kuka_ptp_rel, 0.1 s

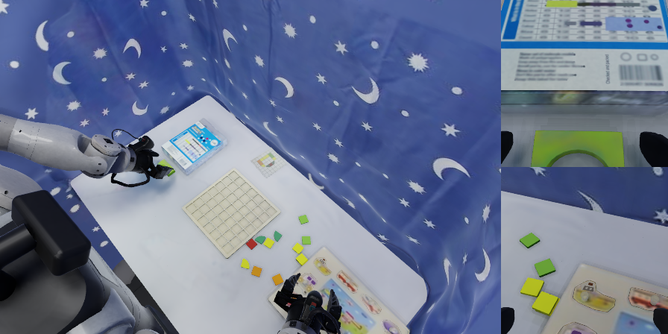R joints -114 -83 124 -134 -10 50 56, 353 -294 143, 78 25 -57, 29 -96 -3, 82. L joints 64 1 -23 -126 -94 10 34, 357 313 47, 61 -4 -79, -6 -100 0, 75. Camera 126 -304 984, 38 36 -85, 68 -73 0

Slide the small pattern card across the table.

L: PTP_REL {A1 -1.63, A2 -0.32, A3 -1.66, A4 -2.07, A5 -1.85, A6 1.99, A7 2.07}
L: GRIP(66.4)
